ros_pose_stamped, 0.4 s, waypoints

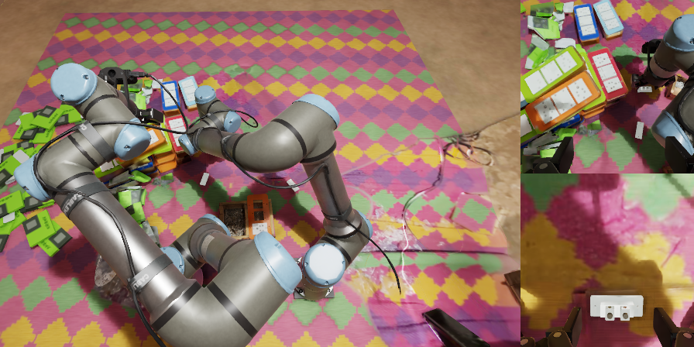R 561 140 32, -1 0 -100, 0 -100 0, 71. L 373 286 421, 47 -3 -88, -1 -100 3, 87. Camera -173 -39 1059, 50 -2 -87, -2 -100 0
right_pose: {position: {x: 0.5609, y: 0.1399, z: 0.0317}, orientation: {x: 1.000, y: 0.000, z: -0.003, w: 0.001}}
right_gripper: {position: 0.0706}
left_pose: {position: {x: 0.3732, y: 0.2861, z: 0.4215}, orientation: {x: 0.970, y: -0.003, z: 0.243, w: 0.015}}
left_gripper: {position: 0.0874}

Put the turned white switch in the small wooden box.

right_pose: {position: {x: 0.5613, y: 0.1402, z: 0.0321}, orientation: {x: 1.000, y: 0.000, z: -0.003, w: 0.001}}
right_gripper: {position: 0.0310}
